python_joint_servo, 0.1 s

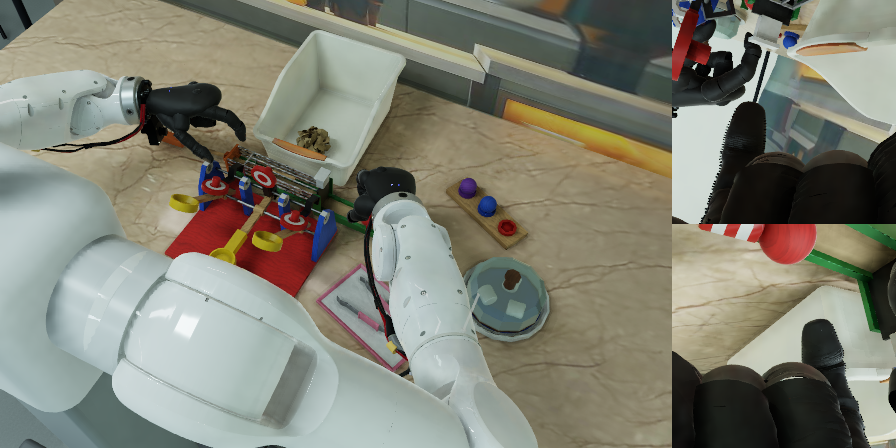R joints -71 -41 41 -92 -35 0 2, 473 -137 76, 0 59 -80, -100 -4 -2, 36, tips -30 -120 196, -23 -167 191, -18 -125 116, -7 -127 104, 11 -118 94. L joints 59 -48 -37 -64 40 -54 26, 446 106 137, -34 -81 -48, 82 -51 26, 50, tips -24 122 213, -18 178 196, -20 130 109, -8 128 98, 9 125 91. Camera -151 -400 964, 52 26 -81, 44 -90 0
right.servo_j([-1.236, -0.722, 0.720, -1.606, -0.609, 0.005, 0.040])
right.gripper.move(0.036)
right.move_thumb(-0.030, -0.120, 0.196)
right.move_index(-0.023, -0.167, 0.191)
right.move_middle(-0.018, -0.125, 0.116)
right.move_ring(-0.007, -0.127, 0.104)
right.move_little(0.011, -0.118, 0.094)
left.servo_j([1.034, -0.844, -0.648, -1.116, 0.699, -0.936, 0.446])
left.gripper.move(0.050)
left.move_thumb(-0.024, 0.122, 0.213)
left.move_index(-0.018, 0.178, 0.196)
left.move_middle(-0.020, 0.130, 0.109)
left.move_ring(-0.008, 0.128, 0.098)
left.move_little(0.009, 0.125, 0.091)

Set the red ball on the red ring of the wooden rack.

right.servo_j([-1.252, -0.734, 0.725, -1.589, -0.597, 0.024, 0.021])
right.gripper.move(0.040)
left.servo_j([1.037, -0.844, -0.650, -1.118, 0.698, -0.933, 0.446])
left.gripper.move(0.053)
left.move_thumb(-0.023, 0.122, 0.213)
left.move_index(-0.017, 0.177, 0.196)
